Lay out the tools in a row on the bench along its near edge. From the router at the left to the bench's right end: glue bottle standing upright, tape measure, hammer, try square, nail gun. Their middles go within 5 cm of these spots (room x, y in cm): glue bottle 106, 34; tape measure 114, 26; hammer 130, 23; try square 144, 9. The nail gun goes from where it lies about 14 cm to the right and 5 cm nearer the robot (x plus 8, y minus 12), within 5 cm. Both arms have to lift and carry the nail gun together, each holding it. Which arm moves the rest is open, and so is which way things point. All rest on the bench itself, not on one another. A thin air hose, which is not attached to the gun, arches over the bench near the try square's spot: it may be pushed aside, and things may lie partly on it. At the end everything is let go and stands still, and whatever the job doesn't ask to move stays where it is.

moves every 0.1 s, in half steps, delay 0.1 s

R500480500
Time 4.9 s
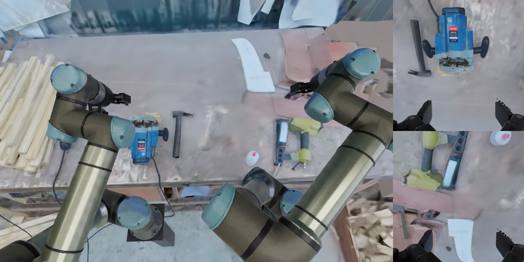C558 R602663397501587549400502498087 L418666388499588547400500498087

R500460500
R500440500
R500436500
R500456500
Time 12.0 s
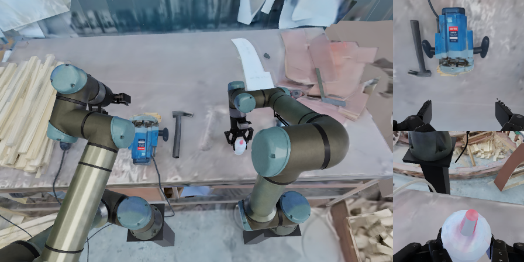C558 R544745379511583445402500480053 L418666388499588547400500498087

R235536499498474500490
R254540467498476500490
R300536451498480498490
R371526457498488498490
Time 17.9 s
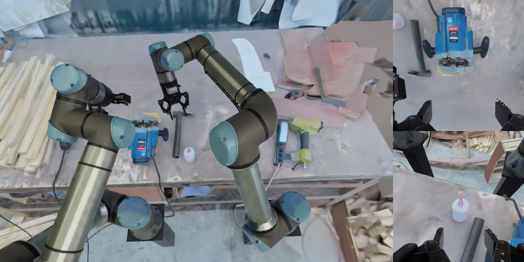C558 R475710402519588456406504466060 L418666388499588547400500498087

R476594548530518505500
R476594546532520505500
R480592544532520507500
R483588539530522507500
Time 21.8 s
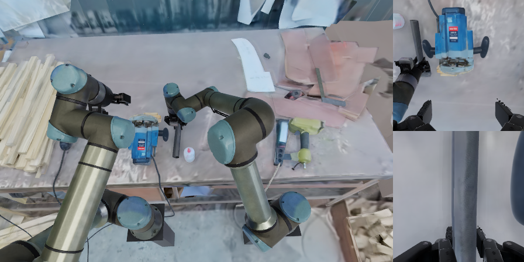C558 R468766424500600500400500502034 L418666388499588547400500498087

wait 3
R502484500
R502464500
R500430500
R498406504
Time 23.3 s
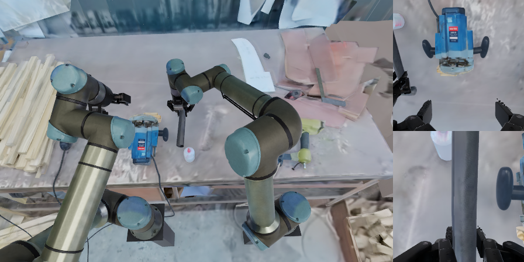C558 R478728421500600499400500502034 L418666388499588547400500498087

hold
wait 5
R512502503
R542514506
R588534510500498500490
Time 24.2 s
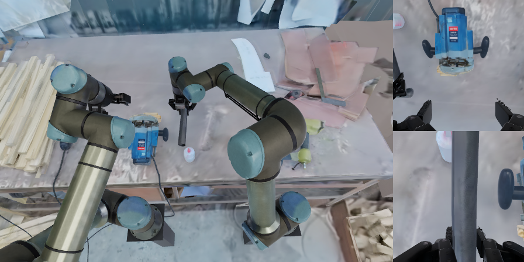C558 R480727421500600500400500502034 L418666388499588547400500498087

R630554505500496500490
R663568496
R682578480500494500490
R688582462500494500490
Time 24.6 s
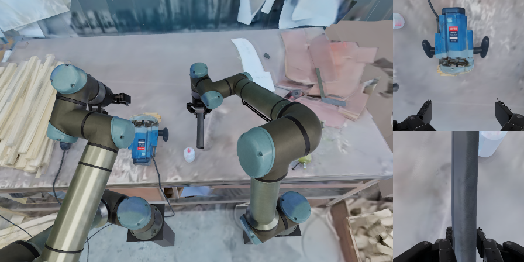C558 R504737421500600500400500500034 L418666388499588547400500498087

R684584442500494500490
R669582424500494500490
R646574416
R616562418500496500490
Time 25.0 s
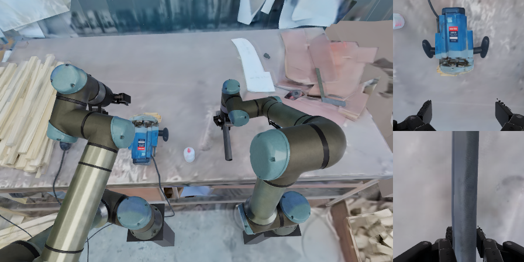C558 R537752410500600500400500497034 L418666388499588547400500498087

R584546431
R550528454500496500490
R522514480
R505504494
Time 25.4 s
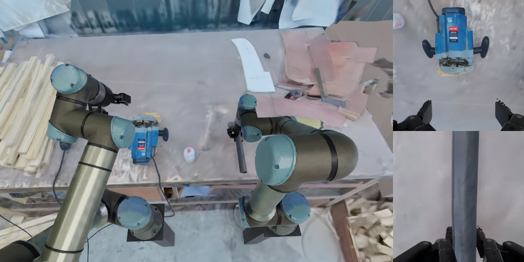C558 R551760399500600500400500495034 L418666388499588547400500498087

hold
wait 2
R500514498
R500526498
R500536500
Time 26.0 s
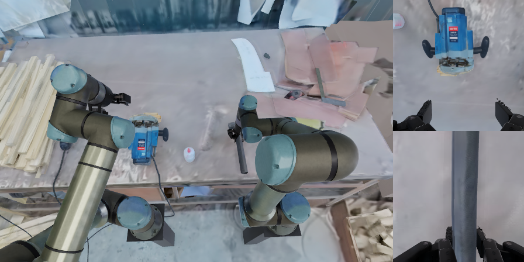C558 R552761399500600500400500494034 L418666388499588547400500498087

R500526500
R500518500
R500508498500500500526
R500506498500500500526
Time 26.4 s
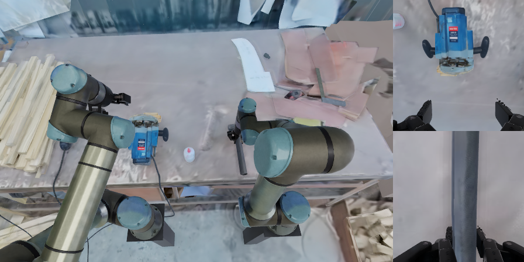C558 R552765399500600500400500494034 L418666388499588547400500498087

R500502498500500500526
R500502498500500500519
R500502498500500500508
hold
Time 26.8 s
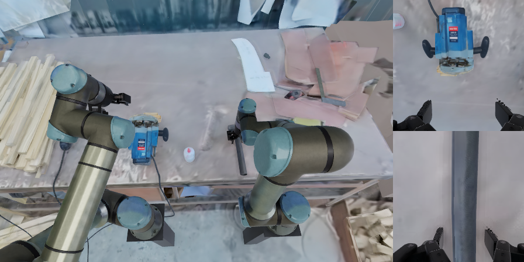C558 R552765399500600500400500494060 L418666388499588547400500498087

hold
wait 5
R500480500
R500460500
R500442502
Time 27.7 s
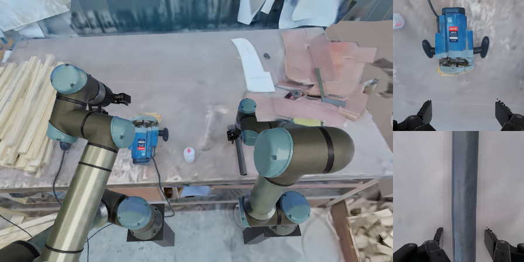C558 R552764399500600500400500494060 L418666388499588547400500498087

R500444502
R502444504500500500527
R503444506500500500527
R504462504500500500527
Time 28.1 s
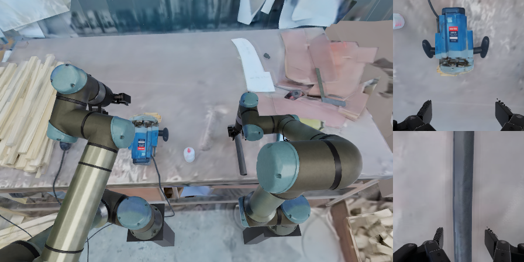C558 R552754399500600500400500494066 L418666388499588547400500498087

R502482502500500500515
hold
hold
hold
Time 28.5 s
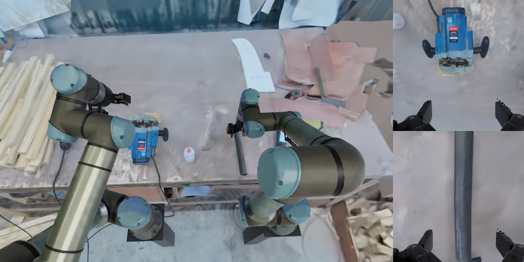C558 R552751399500600500400500494087 L418666388499588547400500498087

R505496512500504500500
R517490540500510500500
R537484582500522500500
R562478622500532500500
R589476654500542500500
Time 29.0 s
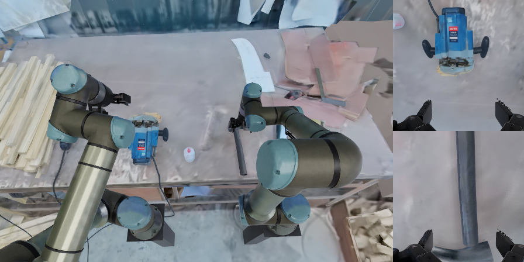C558 R556748409500600500400500503087 L418666388499588547400500498087

R617476675500550500500
R645480683500556500500
R671486683500560500500
R692496675498560500500
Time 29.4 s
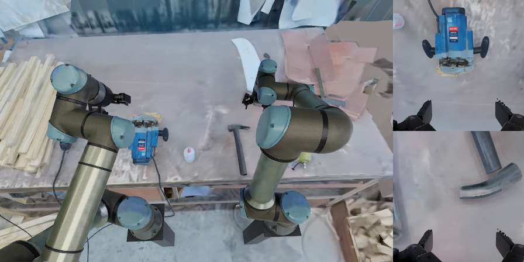C558 R579744441500600501406500534087 L418666388499588547400500498087

R705504658498560500500
R709512635498558500500
R705518608500554500500
R689522585500548500500
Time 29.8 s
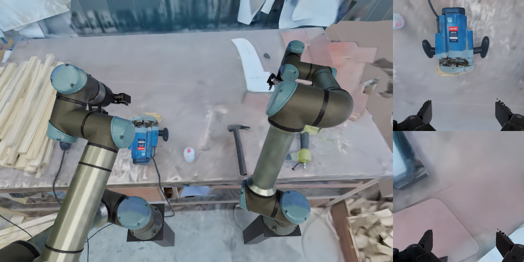C558 R616744469500600500425500567087 L418666388499588547400500498087

R661522560500540500500
R623520541500530500500
R577514521498518500500
R533508509498508500500
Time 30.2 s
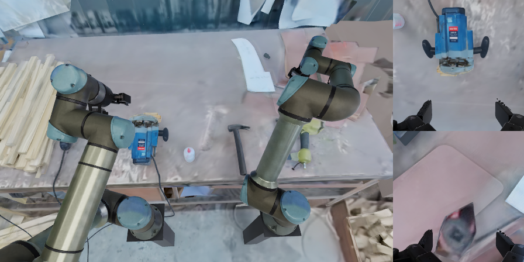C558 R644747480500600500443500582087 L418666388499588547400500498087

R508504501
R500504498
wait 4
R500514500
R498526500500498500500
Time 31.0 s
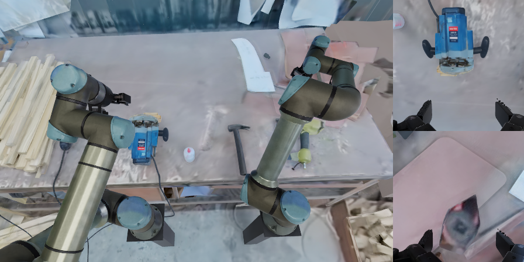C558 R646748480500600500445500584087 L418666388499588547400500498087

R498534500
R498530498500496500500
R498532498
R498532500500496500500
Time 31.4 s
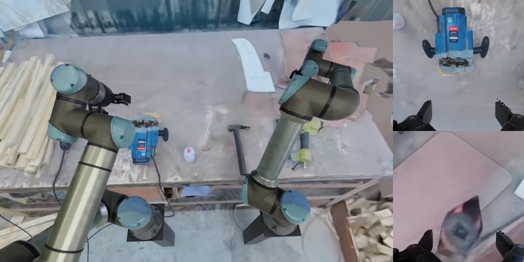C558 R646753480500600500444500583087 L418666388499588547400500498087

R498534500
R498530500500496500500
R496532500
R498532500
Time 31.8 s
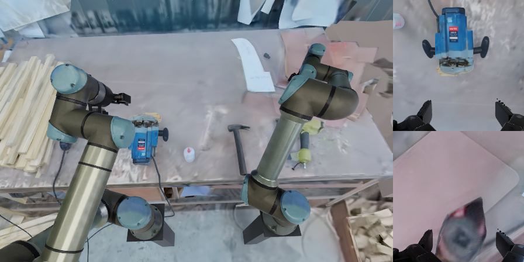C558 R646759480500600500443500582087 L418666388499588547400500498087

R498534500
R498532500
R498520500
R498508500
